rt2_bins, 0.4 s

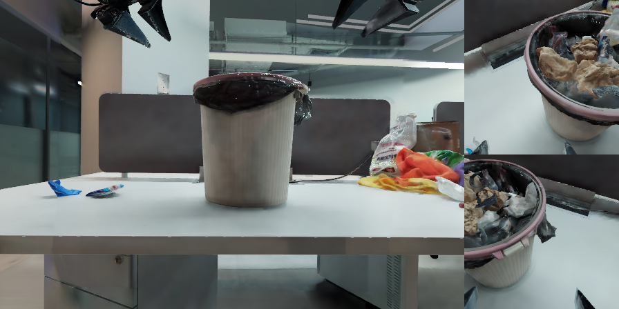R 399 -215 338, 80 37 -48, 42 -91 0, 68. L 433 150 332, 76 -43 -49, -48 -88 1, 53. Camera -47 -18 112, 100 3 -1, 3 -100 2

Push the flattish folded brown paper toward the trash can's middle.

0 128 128 128 128 128 128 58 123 136 130 128 128 125 99
